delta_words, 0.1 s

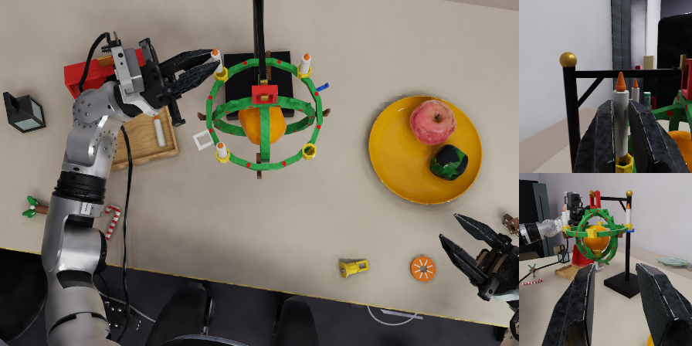R 245 617 76, -76 -26 60, 62 1 79, 30. L -62 565 283, 90 -35 28, 31 3 -95, 10. Camera 828, 0 97 24, 100 0 0

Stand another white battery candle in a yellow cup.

R right 0 tipaway 0 L right 4 down 11 near 2 tipleft 1 close 10
